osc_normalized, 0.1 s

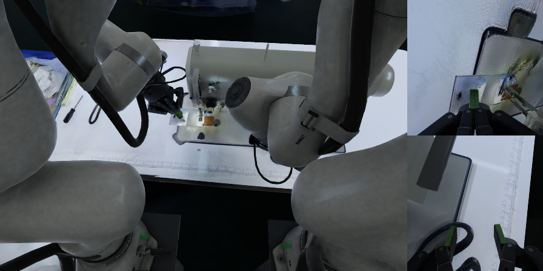R 254 -231 22, 2 -59 -81, -96 -23 14, 57. L 387 128 16, -1 -46 -89, 22 -87 44, 0. Camera -105 0 723, 51 6 -86, 6 -100 -3

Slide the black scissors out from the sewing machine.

[0.000, 0.000, 0.000, 0.000, 0.000, 0.000, -0.26, 0.000, 0.004, 0.000, 0.000, 0.000, 0.000, 1.00]
